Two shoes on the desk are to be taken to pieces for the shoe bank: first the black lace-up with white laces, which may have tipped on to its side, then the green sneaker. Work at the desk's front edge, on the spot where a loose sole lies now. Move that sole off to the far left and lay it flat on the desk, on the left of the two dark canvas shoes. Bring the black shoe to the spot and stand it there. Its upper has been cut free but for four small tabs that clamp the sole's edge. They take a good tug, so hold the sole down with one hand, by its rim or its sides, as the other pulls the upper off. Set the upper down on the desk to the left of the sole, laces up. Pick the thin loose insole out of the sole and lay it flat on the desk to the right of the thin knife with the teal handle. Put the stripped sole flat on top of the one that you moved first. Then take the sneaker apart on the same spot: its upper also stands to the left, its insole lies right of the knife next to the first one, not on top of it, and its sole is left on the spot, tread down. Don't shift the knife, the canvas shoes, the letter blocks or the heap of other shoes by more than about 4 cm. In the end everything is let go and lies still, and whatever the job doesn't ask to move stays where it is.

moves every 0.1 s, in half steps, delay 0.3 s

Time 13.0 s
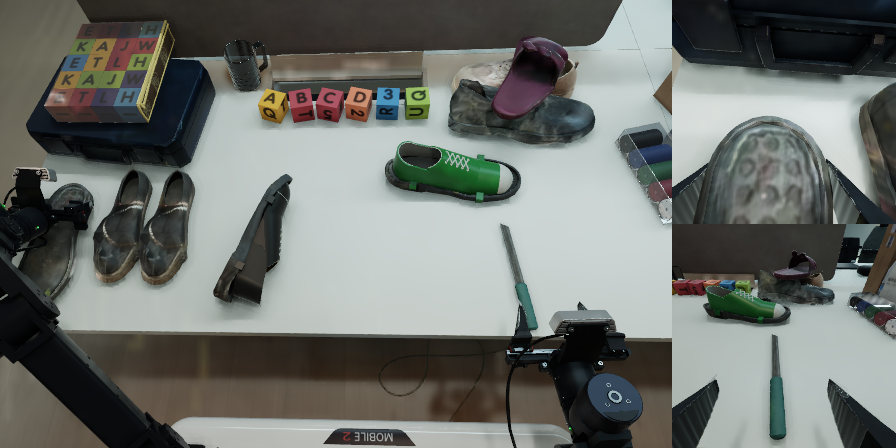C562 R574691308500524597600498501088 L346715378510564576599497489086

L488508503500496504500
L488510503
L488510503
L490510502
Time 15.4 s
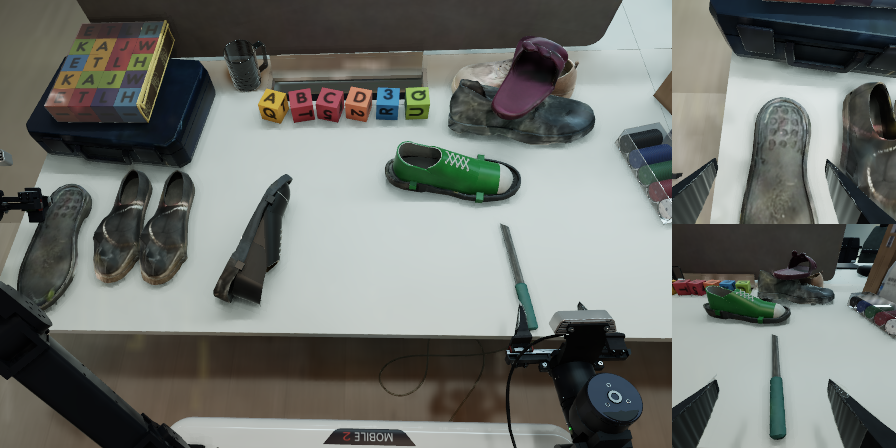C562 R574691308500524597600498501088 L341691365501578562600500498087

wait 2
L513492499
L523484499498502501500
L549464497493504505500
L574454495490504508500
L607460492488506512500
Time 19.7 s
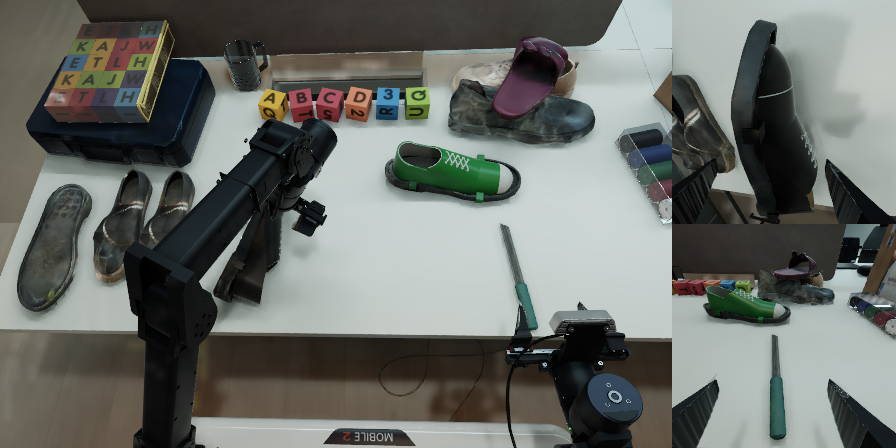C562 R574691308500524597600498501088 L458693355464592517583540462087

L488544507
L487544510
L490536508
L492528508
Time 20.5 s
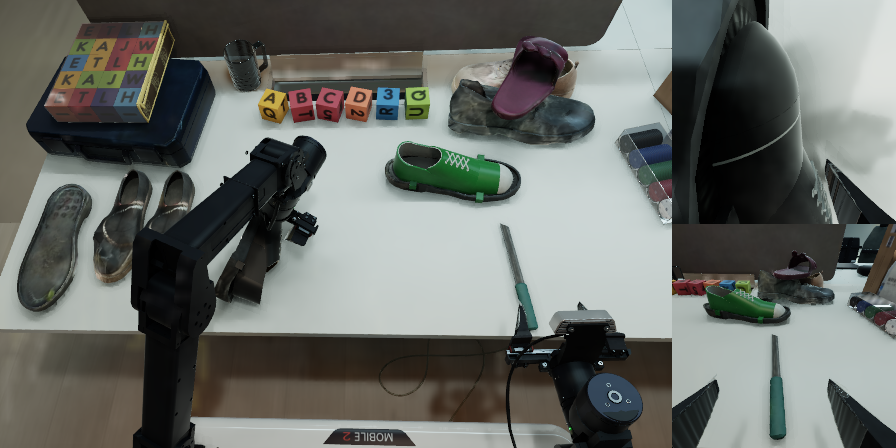C562 R574691308500524597600498501088 L452708357462591513584540463087

L502502499499500498460
L497500499500500500460
L497500499500500500460
L499500498500500500460
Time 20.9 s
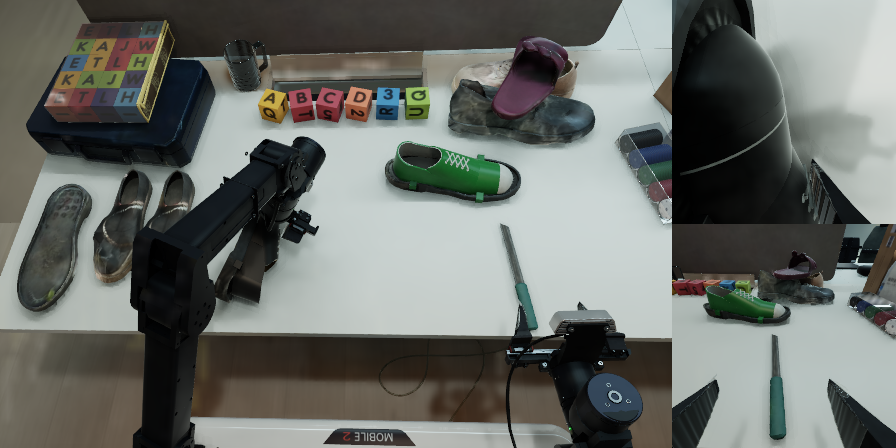C562 R574691308500524597600498501088 L453709357463592513584539463063

L498488496
L498476494
L495452487
L494428485
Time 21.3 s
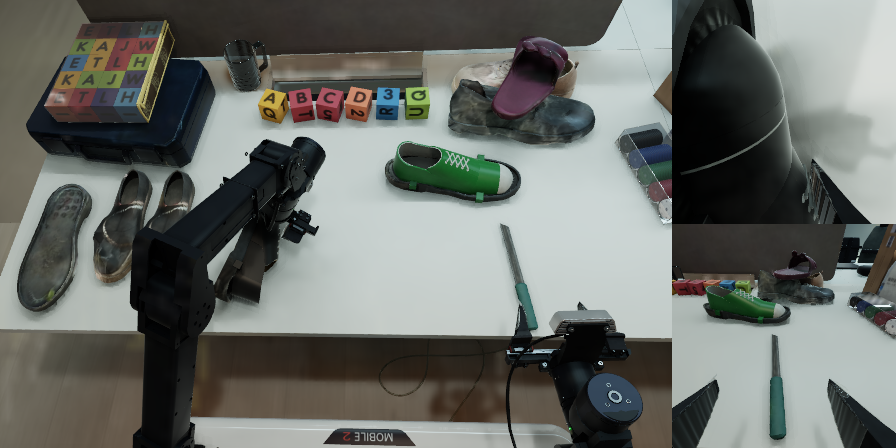C562 R574691308500524597600498501088 L453709357463592513584539463063

L493428488
L496442491
L497468493
L498480496
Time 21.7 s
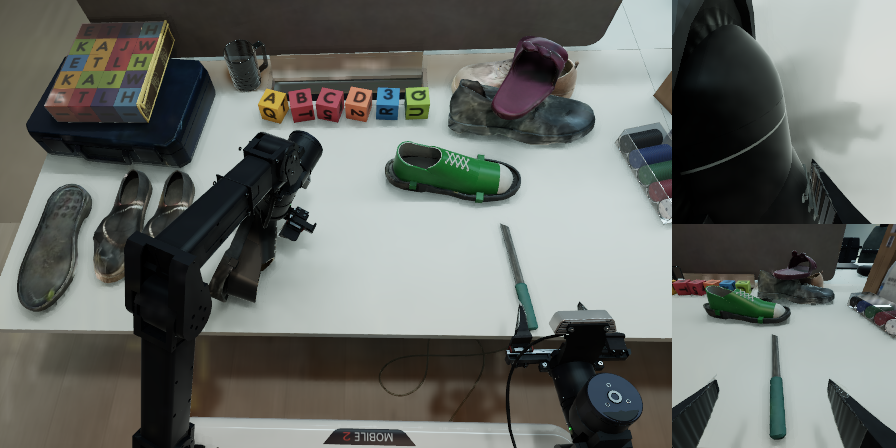C562 R574691308500524597600498501088 L452702355464592512585538463063

L498484501
L498484501
L498484501
L499484503
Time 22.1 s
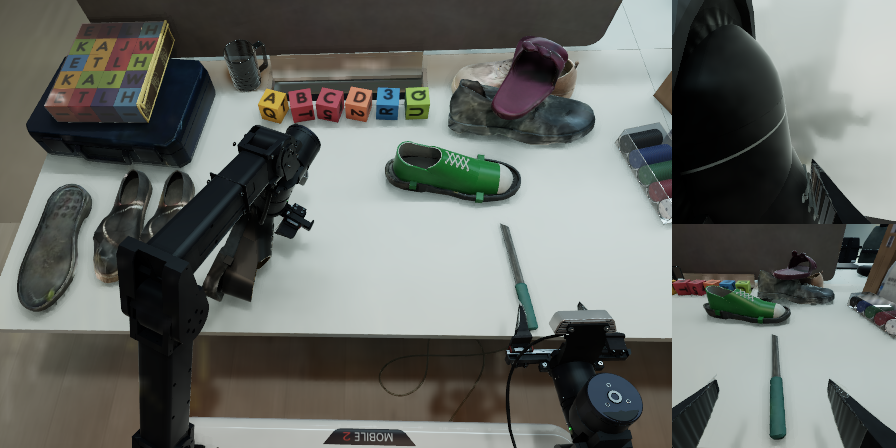C562 R574691308500524597600498501088 L452699354464592511584538462063

L499486503
L498492501
L498496501
hold
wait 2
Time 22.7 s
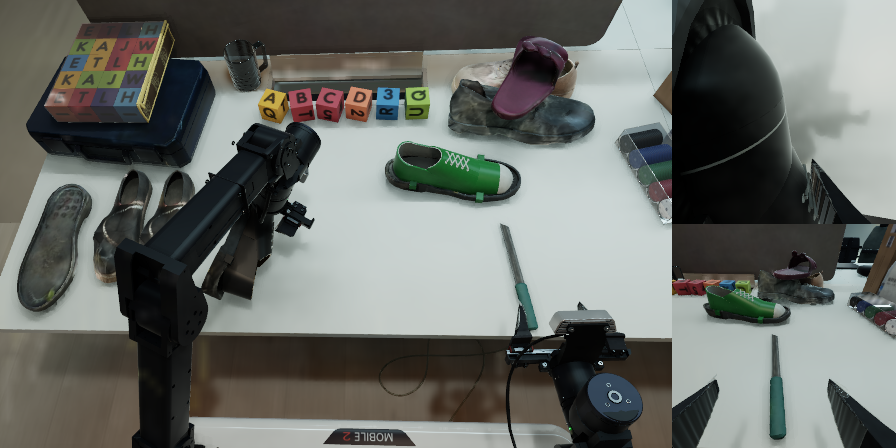C562 R574691308500524597600498501088 L452697355464592513584538463063

L507496497500496496490
L517492493499490492490
L541482485496478480490
L564478476495468472490
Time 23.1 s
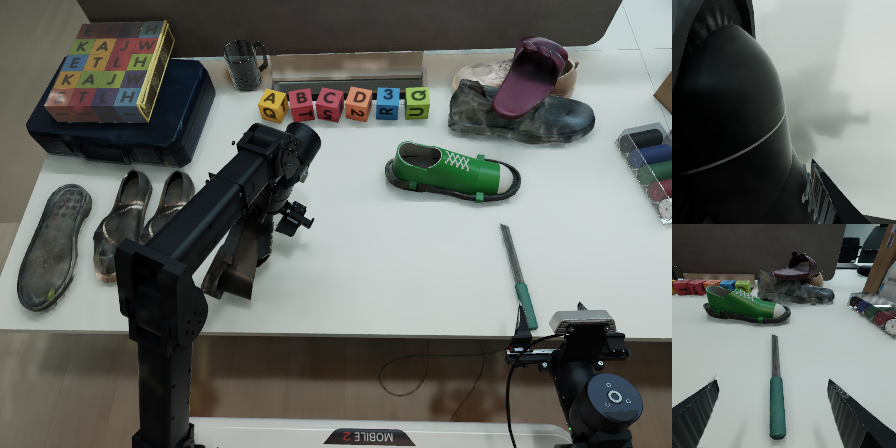C562 R574691308500524597600498501088 L452697355463592513584539463063

L578484468492458464490
L583488465490452461490
L580496469491448458490
L579500471493448457490
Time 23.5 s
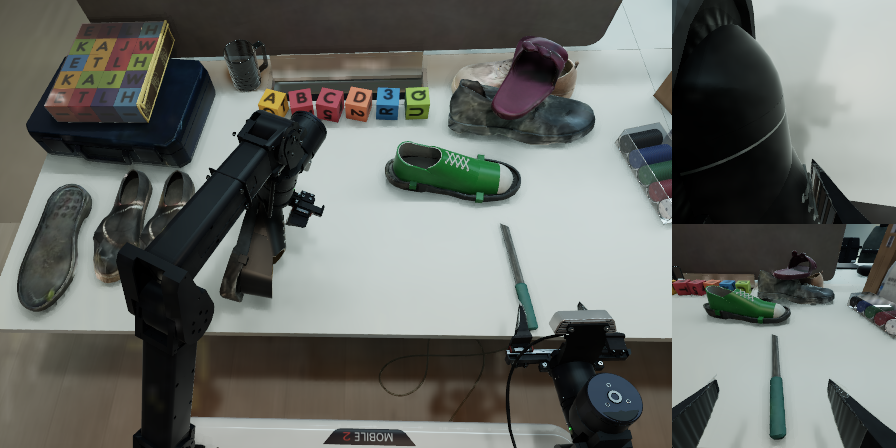C562 R574691308500524597600498501088 L459691353472596510593529477063

L580504478495448457490
L582502483499448455490
L583500487505448455490
L587500490508446456490
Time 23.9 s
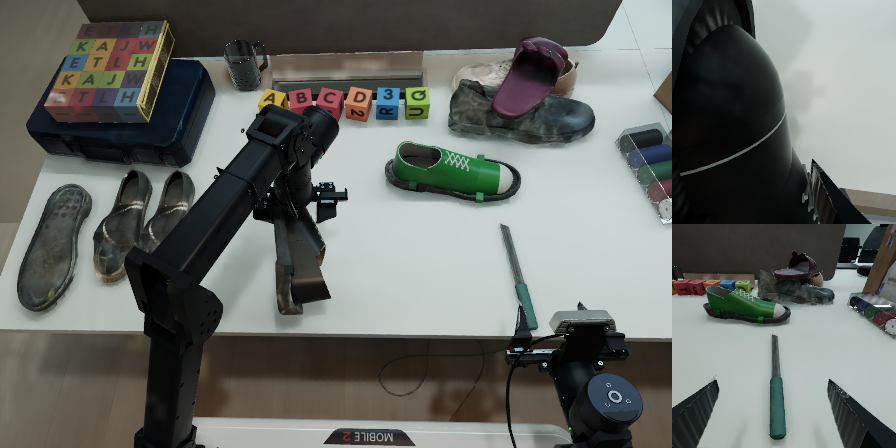C562 R574691308500524597600498501088 L472689348492600502599508507063

L589496495511448454490
L591496499515448453490
L590494504520450455490
L590492508523450456490
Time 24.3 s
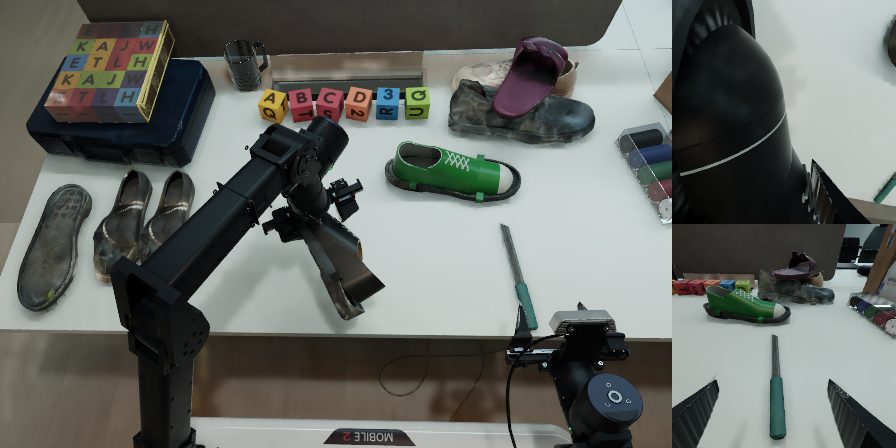C562 R574691308500524597600498501088 L484690344511599509591487539063

L590494512526450459490
L589494515529448460490
L592498518531448461490
L593500520534450462490
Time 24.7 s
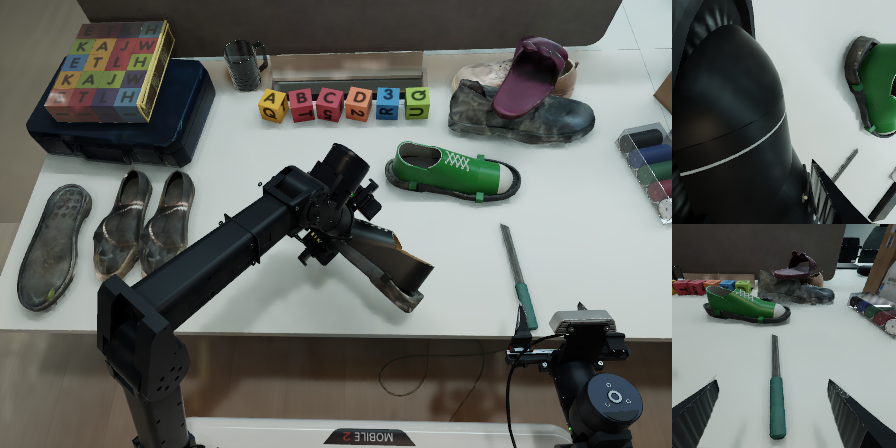C562 R574691308500524597600498501088 L497692343524593528570464562063

L588514524536452466490
L584532526533454471490
L554548521521470478490
L530552516512486482490
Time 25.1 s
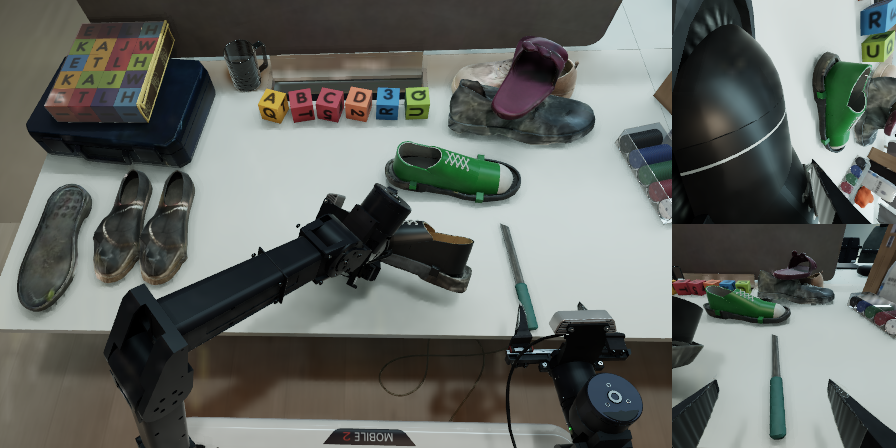C562 R574691308500524597600498501088 L511694343524581554541441570063

L517534515507494486490
L513520516508496488490
L516504513506498489490
L517498510504500490490
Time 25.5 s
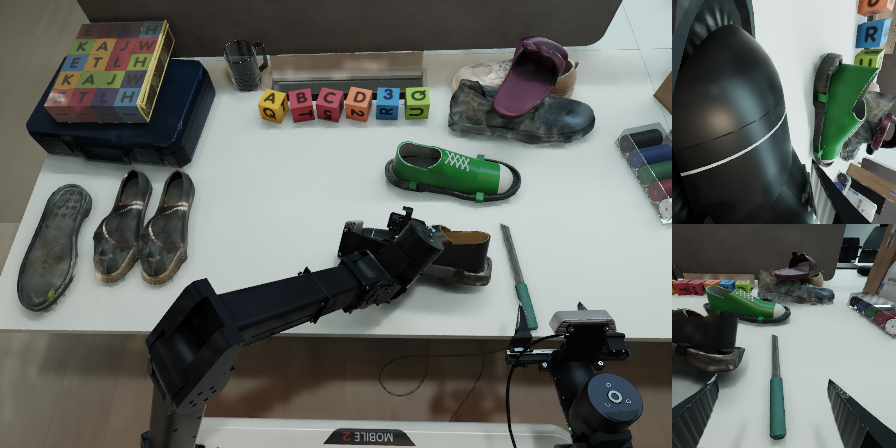C562 R574691308500524597600498501088 L518705344519573565527432568063

L516498508502502490526
L516496508502502490526
L516498508502502490520
L515502505501502493500
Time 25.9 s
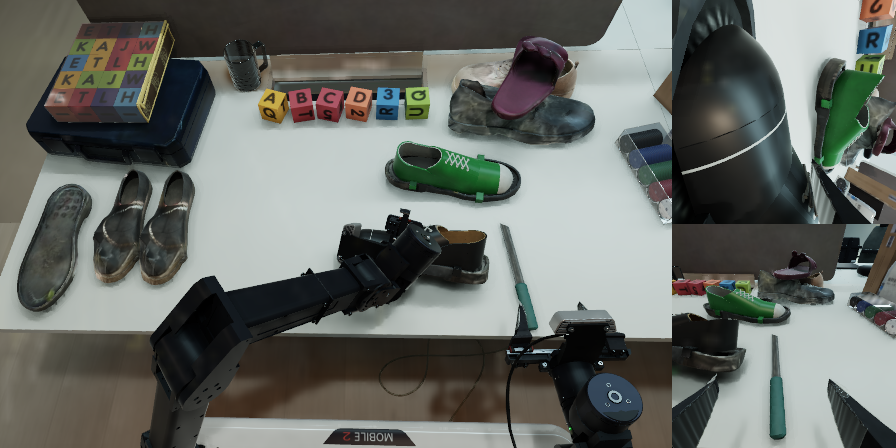C562 R574691308500524597600498501088 L518707345519572567525431568065

L512502504500502494500
L511502500
L506502500
L502506490497502499500
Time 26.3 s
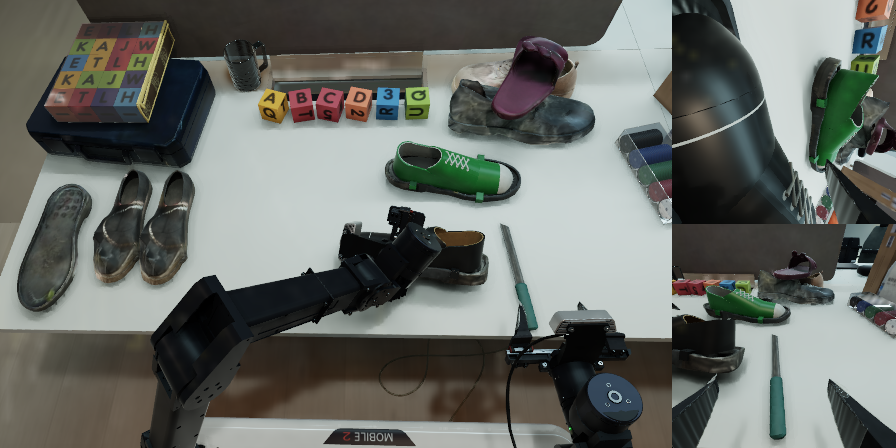C562 R574691308500524597600498501088 L519706346520570568522429567087

L499510481494502500500
L494516470490500502500
L488518462489500505500
L483512455492500506500
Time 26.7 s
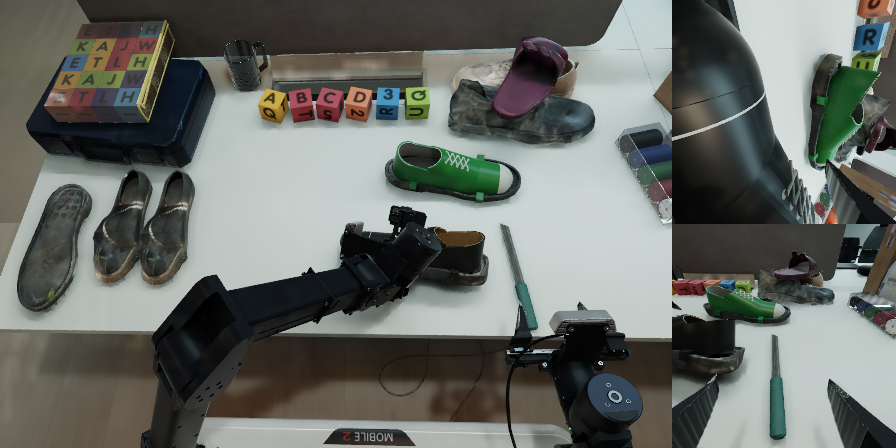C562 R574691308500524597600498501088 L520707346522571567521429567087

L481504454495500504500
L479502455
L479500459
L478496457
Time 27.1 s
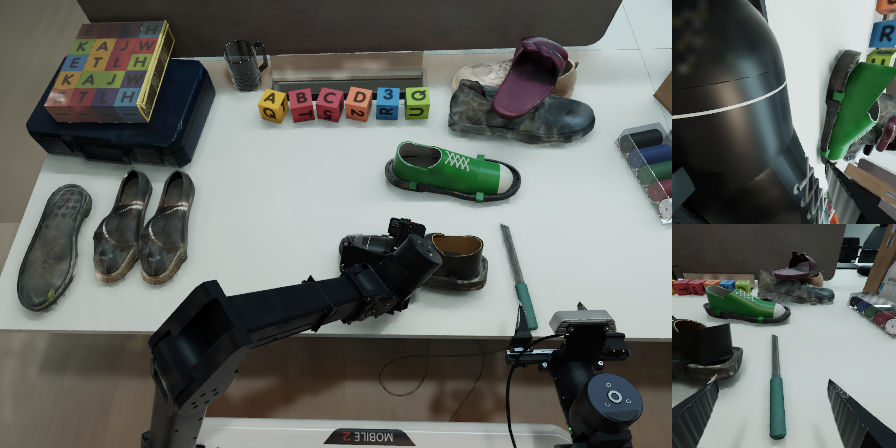C562 R574691308500524597600498501088 L519709340522574564522432570087

L479494455500500506500
L480460458499504507500
L479430465499506509500
L482424482499530518500
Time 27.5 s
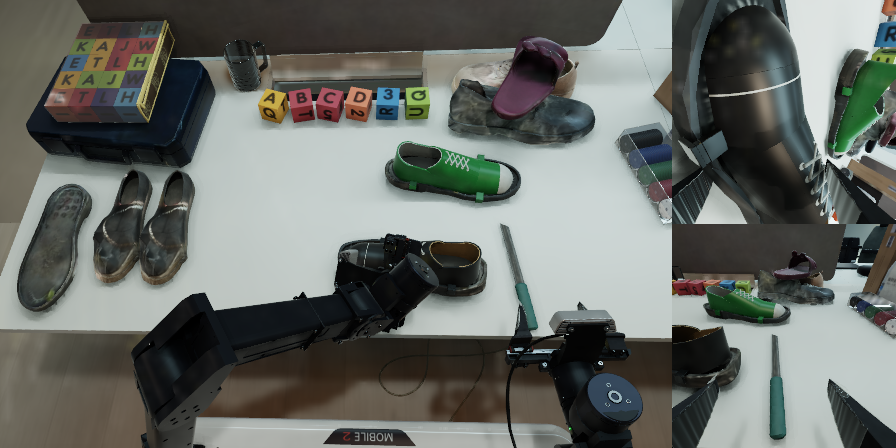C562 R574691308500524597600498501088 L517709332523574563522433571088

L486442488496554528500
L491464493495572535500
L492474497496580536500
L495484493501584534500
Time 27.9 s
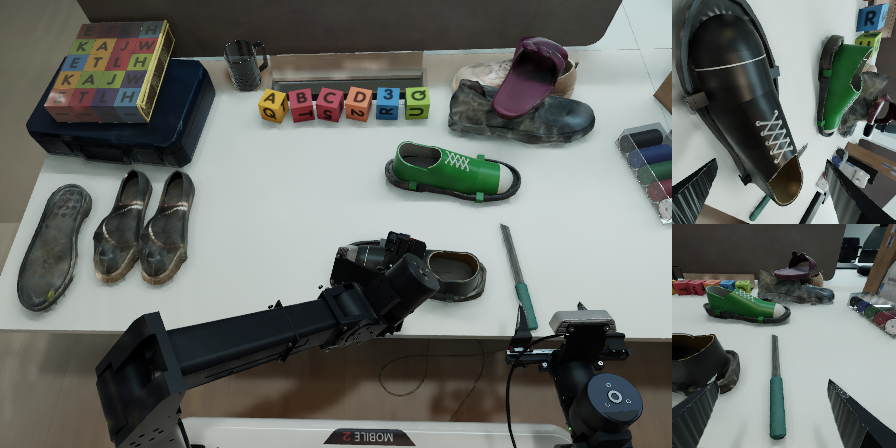C562 R574691308500524597600498501088 L517694327529574561532433567088

L497490493507586532500
R497500503497492499500 L498498494513584531500
R494502507494486496500 L499502498516584528500
R486496512493472494500 L498510496519584525500
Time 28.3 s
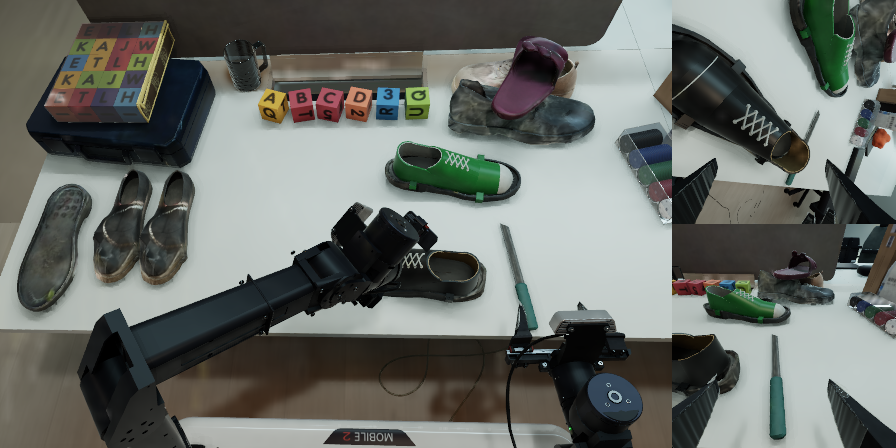C562 R574691308500524597600498501088 L518687330542579544569440542088

R483490516494464492500 L498510496523584523500
R477490523493452488500 L498510496524584520500
R471490525490444487500 L498510496525584518500
R471490525489440485500 L498514496526584515500
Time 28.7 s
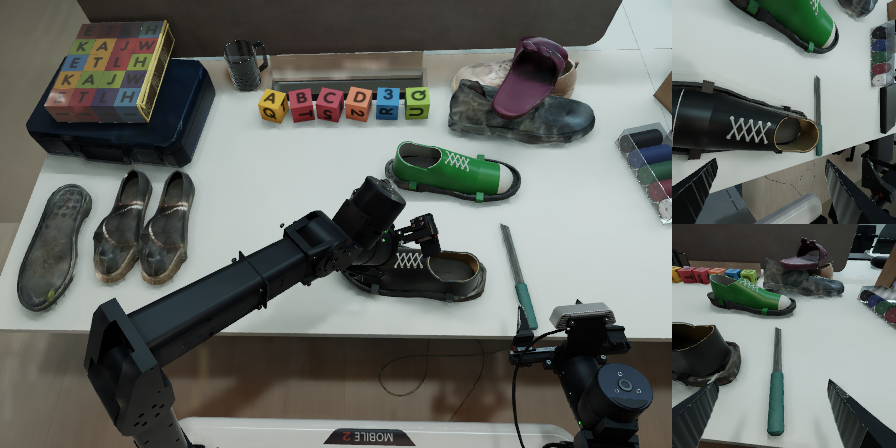C562 R574693310492531595600497509088 L519684332551581530585448494088

R471492525491438484500 L500514496528584514500
R472498522489438485500 L500514494527582513500
R473500518486440486500 L498514494527582513500
R474502515486440486500 L498514494526582511500
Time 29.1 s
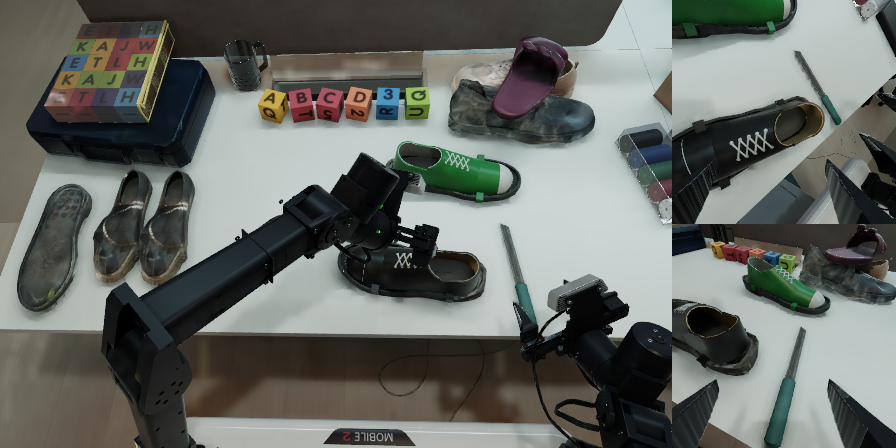C562 R571692315465541584591493541088 L521684335557580517573461444088

R472504512484440487500 L497514493526584511500
R472506510482440488500 L496514491524584512500
R473504507483442490500 L495514489524582512500
R476502504484448492500 L492514486519570509500
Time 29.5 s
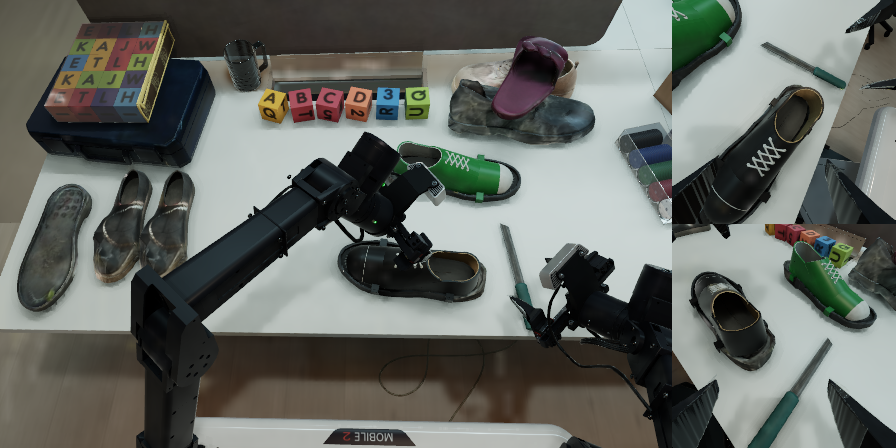C562 R568693321443554562569491572088 L523684337558581504536479409088

R480502500486456493500 L491512484515560509500
R485502495487466495500 L491510484508544508500
R487502495490474496500 L489510483501530508500
R491500493493486499500 L488510481496516506500
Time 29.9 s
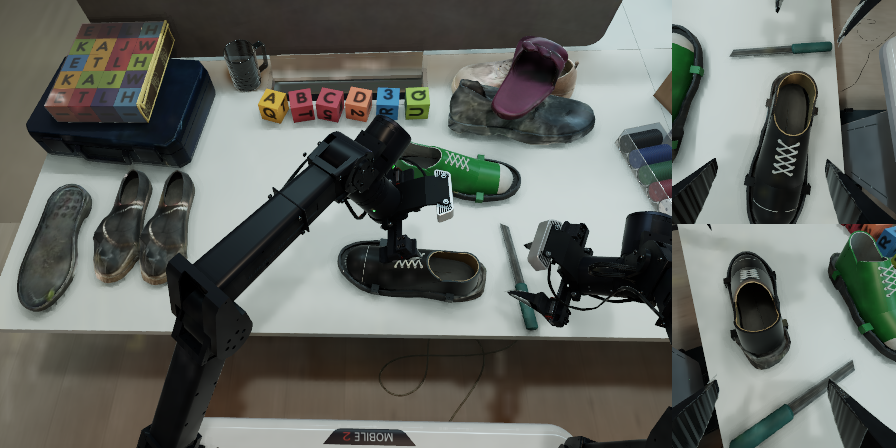C562 R565693325431564534541495591088 L525685339554584494492498400088

R494498490496494502500 L490510482493508505500
R494498492 L491508484493504503500
R495498493 L491506484493502503500
R495496493 L492506486493502503500
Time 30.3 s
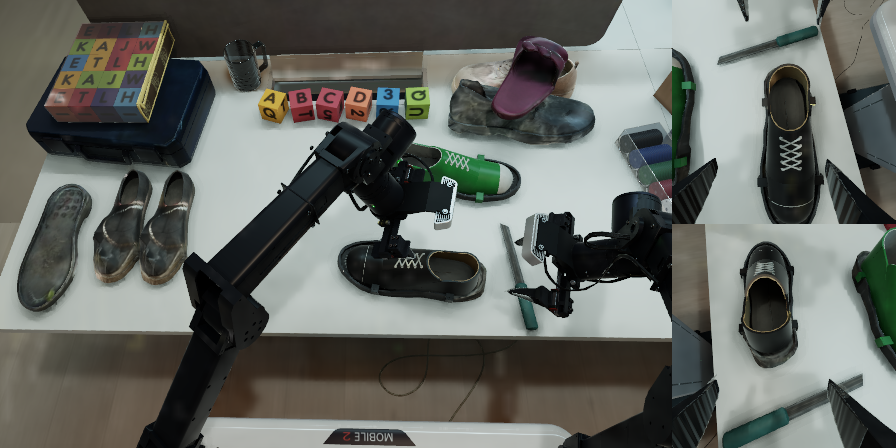C562 R564694326430568522528497596088 L525685339551586490476503403088

R494496492 L495500487494502502500
R496496495 L495498489494502502500
R497498497 L496500491
L498504494
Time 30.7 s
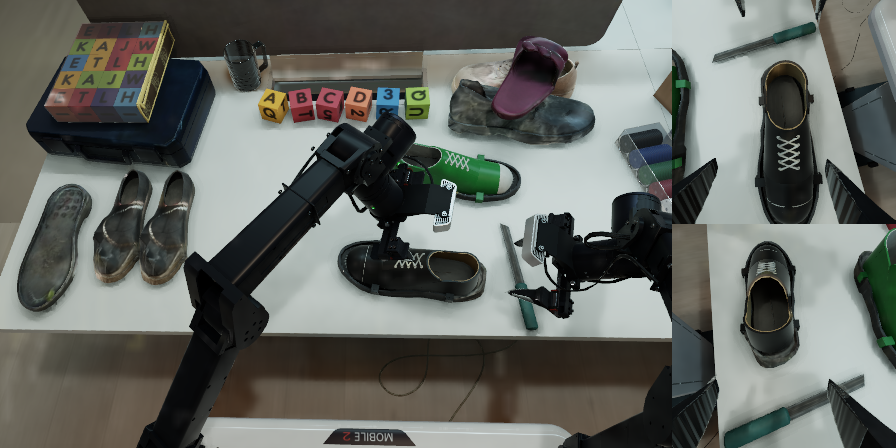C562 R563694326429568521527498596088 L524686338550586488475501403088

L498506496
hold
hold
hold
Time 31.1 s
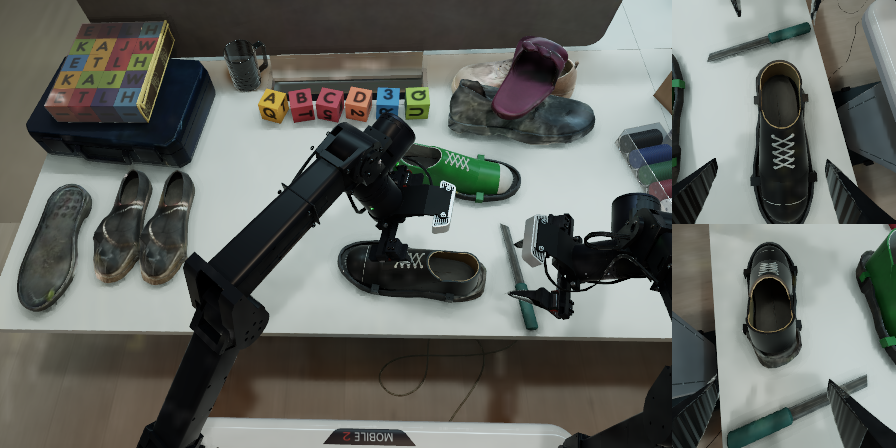C562 R563694325429567521527499596088 L524686337549586486474500403088

hold
R492510501500498504500
R486520504501494508500
R475542508502488516500
R465558510506484519500
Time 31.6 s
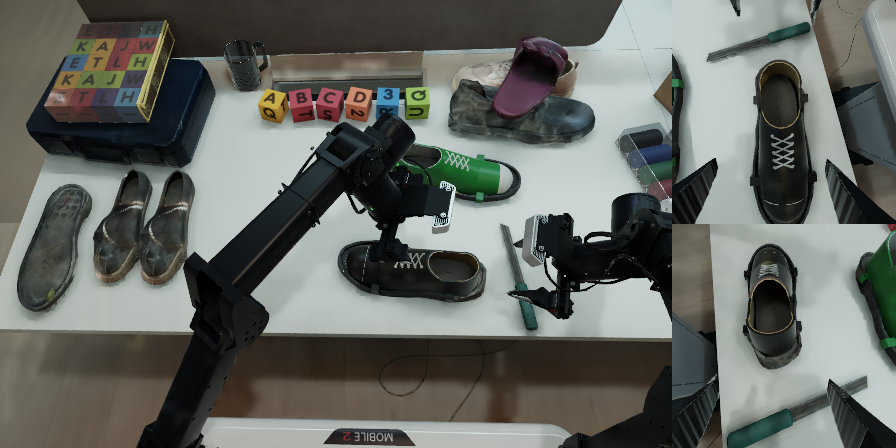C562 R563694325428567520527499596088 L524686337549586486474499403088

R471546508507488517500
R478546509507490512500 L501510497
R480556510505492513500 L503522497500496500500
R481558506503494507500 L507540495501492497500
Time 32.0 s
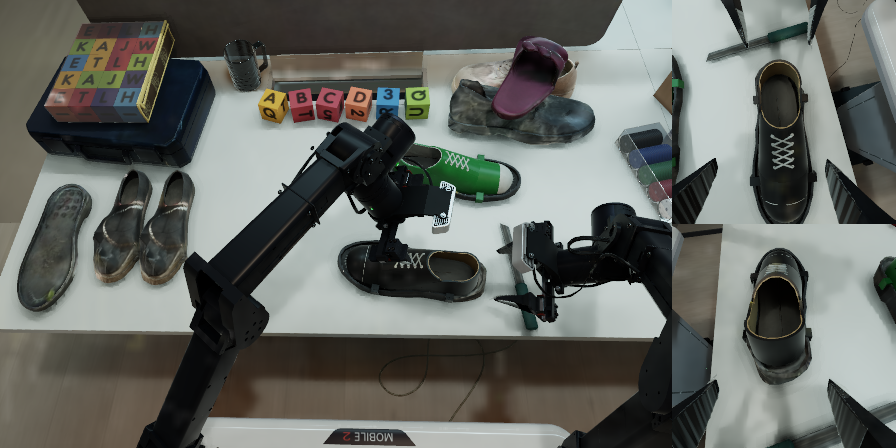C562 R558702326421559515520501598088 L524686337549586486474499403088

R481546506 L511550495505490496500
R488524507 L512534502507492495500
R483512507 L519530503507492497500
R474506506 L521536504507492497500
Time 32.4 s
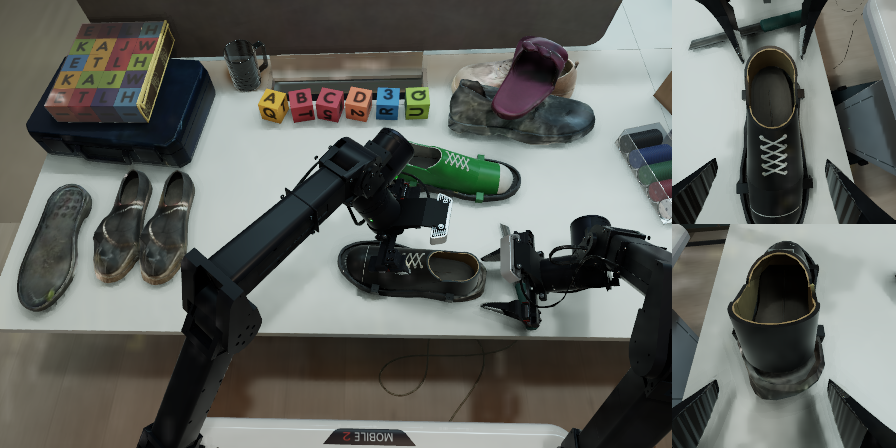C562 R554712327416553512515500599088 L523694334548586485476496403088

R469504504 L527540502506494498500
R474500506 L528538504506496500500
R485498506 L526532506
R494498502 L519532505
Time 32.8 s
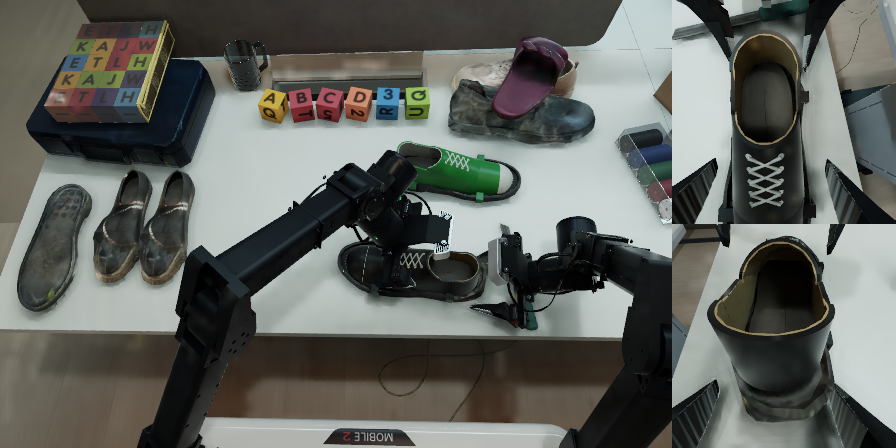C562 R549715327416553512514499599088 L526703332550586487479497402088

R500498500498502501460 L509518507
R500498500498502501460 L504508509
R499498498498502501460 L501504508
R499498498498502501460 L500504506
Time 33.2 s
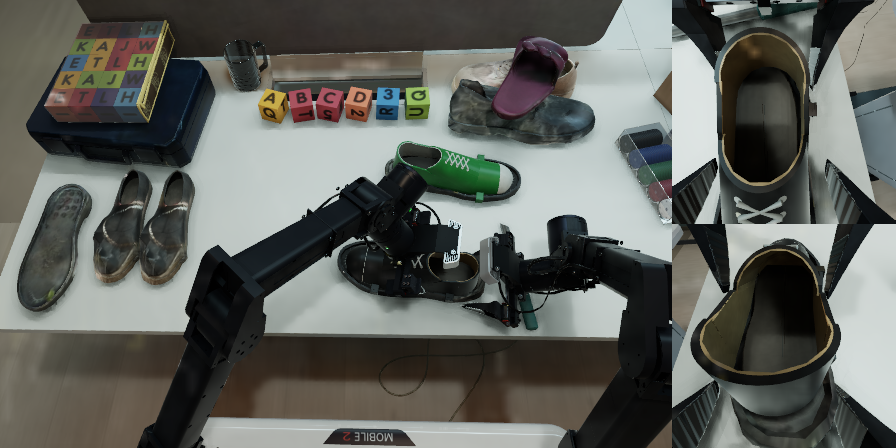C562 R547715328416553513514499599083 L530708332550586488479498402088

R499500498498500501460 L500504506
L500504506503498501460
L500502506502498499460
L502500504500500500460
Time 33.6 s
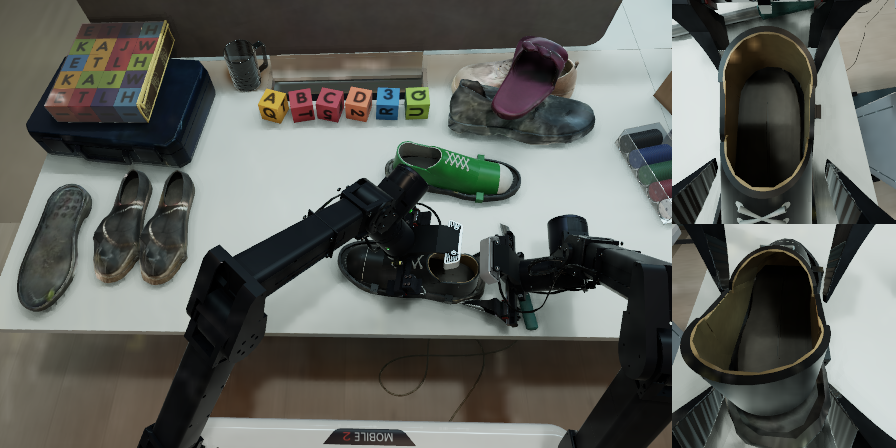C562 R547715328417553513515498599079 L530709332550586489480499402088

L502502504500500500460
L502500504500500500460
L500500504502500499460
L499498503508500499490
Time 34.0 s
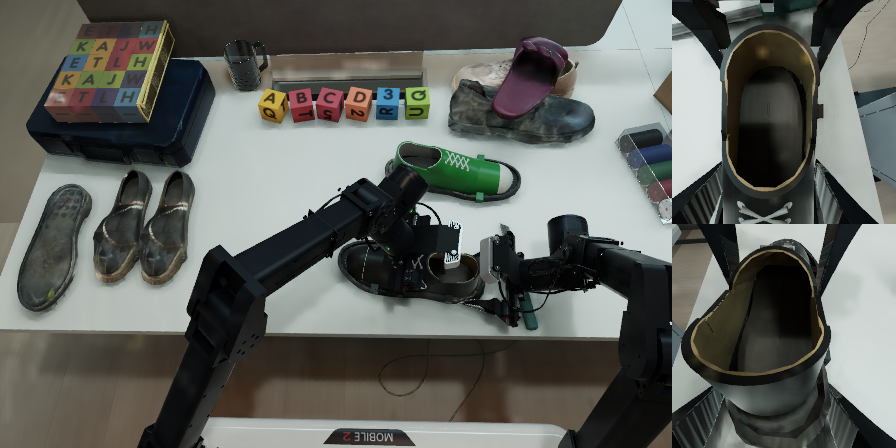C562 R547715328417553513515499599079 L530709332550586489480499402069

L501496502512500497490
L500492500523500497490
L500486496529500497490
L500484496533500495490
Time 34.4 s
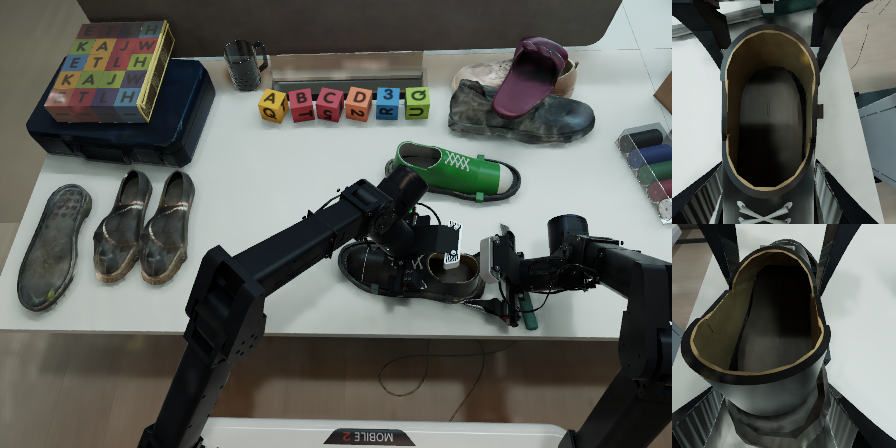C562 R547715328417553513515498599079 L530709332551585490480500402069

R501500497492504501490 L500482496533502497490
L496466502523502497490
L493450505513502499490
L482444510496502502490
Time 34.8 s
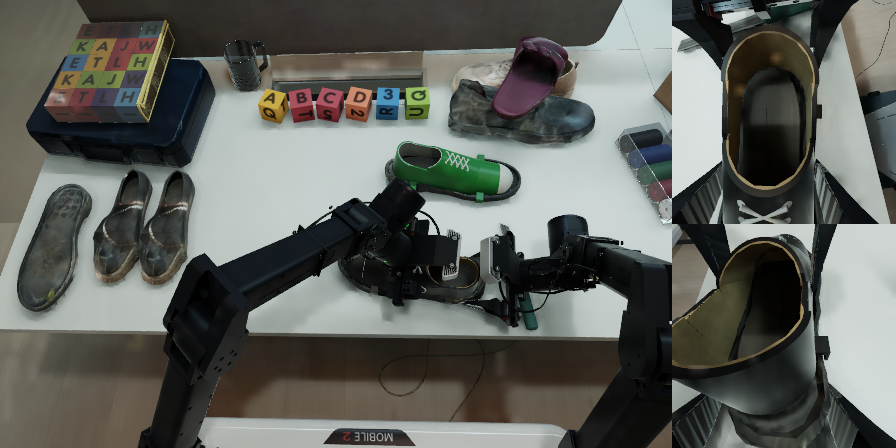C562 R547715328416553513515499599079 L530707331554584503482515403070

L478444514486500502490
L481460506485502500490
L479482496482504503490
L485484489480506504490
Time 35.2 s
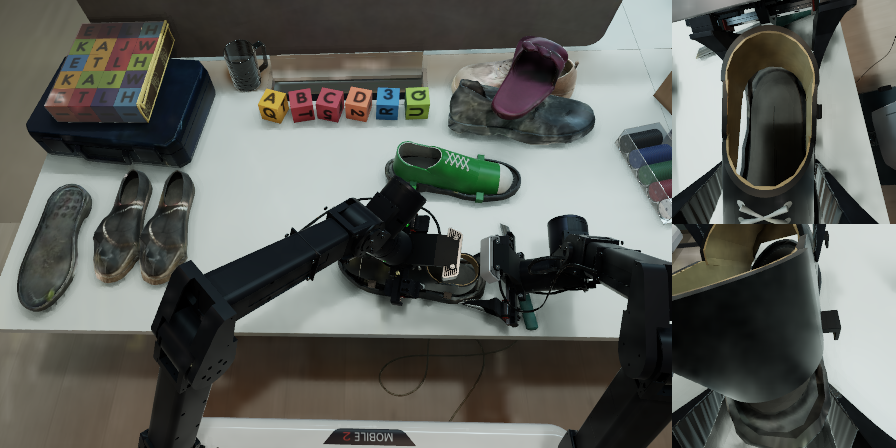C562 R547715328416553513515501599079 L528700332553585507481520404070

L489478494483504501490
L489478494487502499490
L492484492488504498490
L492484492488504498490
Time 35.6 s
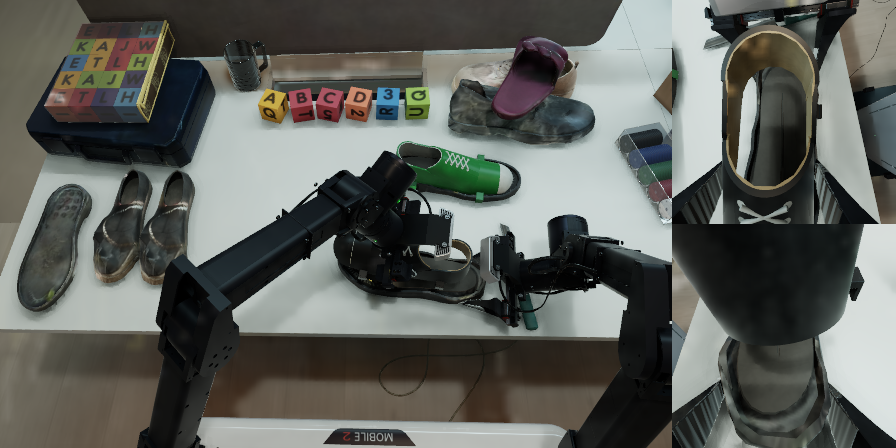C562 R547715328416553513515500599079 L525697335550586500482510402070

L492482492487504499490
L491480493487504499490
L494484492488504498490
L497490488493504499490
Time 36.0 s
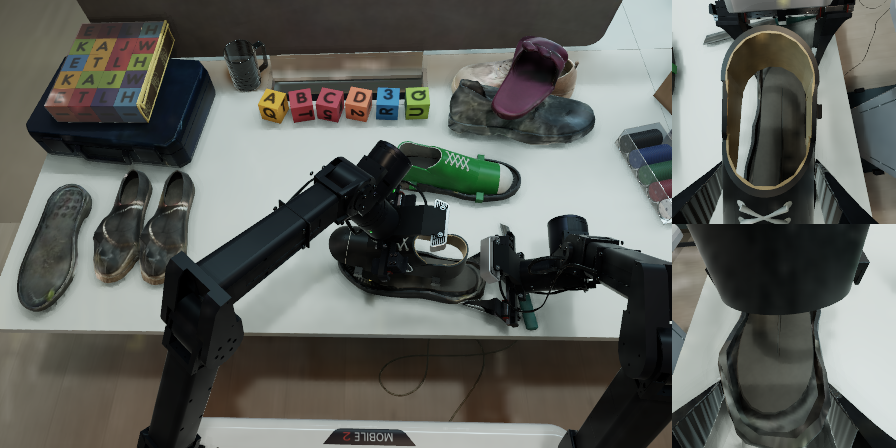C562 R547715328416553513515500599079 L523695336550587495482504402070

L501492487495504498490
L502490488
L502490488
L502490490
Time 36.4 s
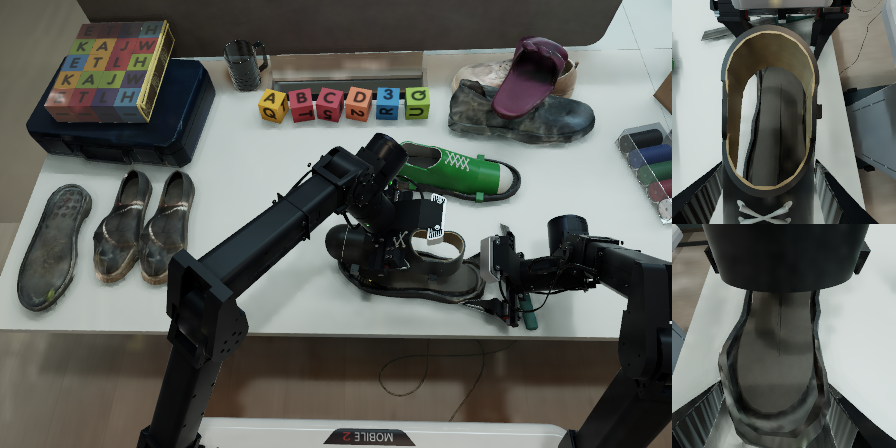C562 R547715328416553513515500599079 L522694336549587491482500402070

L503490492
L502494495
L501498497
hold
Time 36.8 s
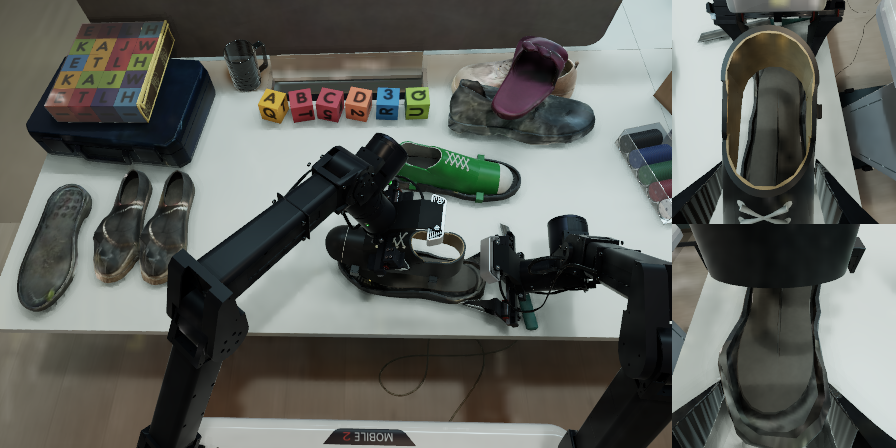C562 R547715328416553513515500599079 L522693335549586490481499402070

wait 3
L490496506
L479496511500498500490
R500500500500500500514 L450492530500494500490
R500500500500500500509 L424488542502492499490
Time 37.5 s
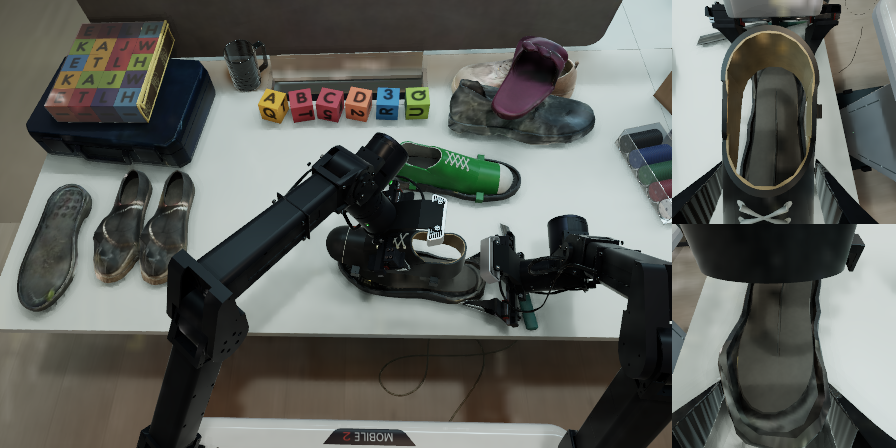C562 R547715328416553513515500599079 L522693335550586489480499402070

R500500500500500500507 L398486558502490499490
L386490565502490499490
R512498497 L381496563500492500490
R522494495 L382498560501492502490
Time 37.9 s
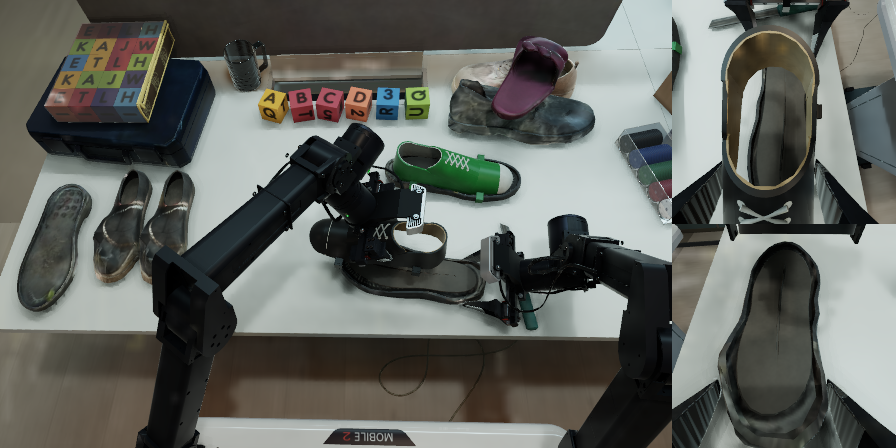C562 R547714328416552513515499599086 L512692341551586491484499401070

R524468494497500488500 L386498560500494500490
R519444494495500478500 L386508560498494501490
R501424497494502464500 L387530556496494502490
R484422498490504454500 L388544553496494500490
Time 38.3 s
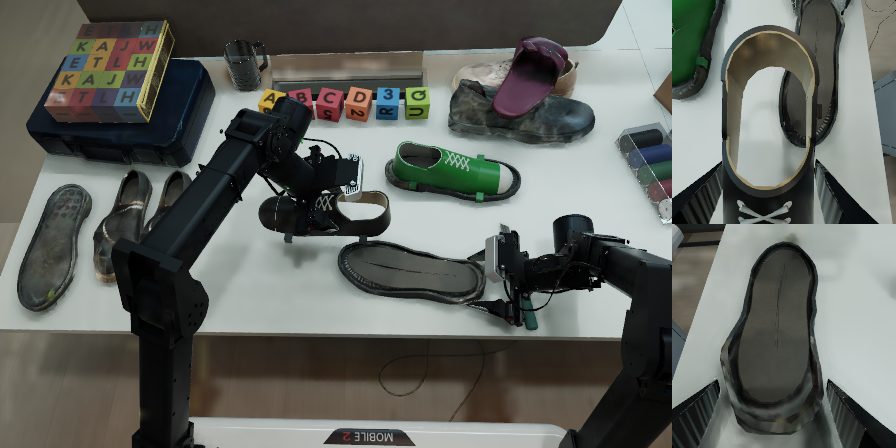C562 R549713328416553513515500599086 L489689355551586496492500400069

R444446506486506445500 L417562541497496499490
R415474514484508442500 L444574526497496499490
R396496520484510440500 L479574511
R394502527485514439500 L496572506
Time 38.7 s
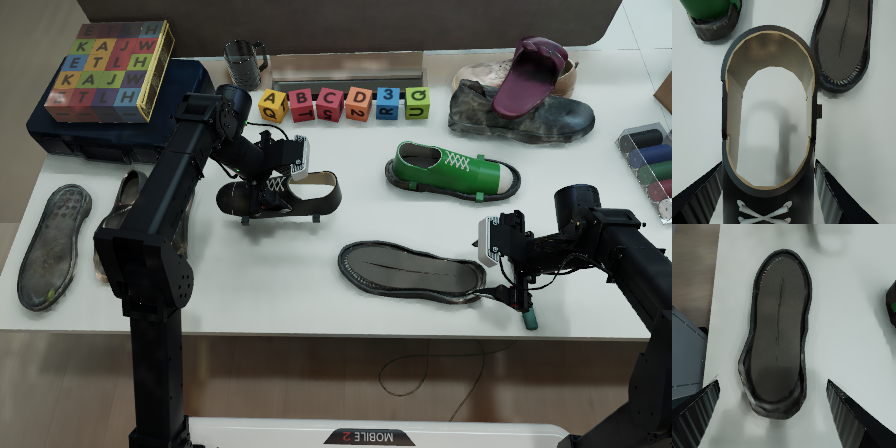C562 R547698329430571512514497599086 L467695366552586498498499400069

R410508524488514444500 L502552504
R426506520491514452500 L501536502
R456504514494510466500 L500518500
R478502509498508475500 L500510500
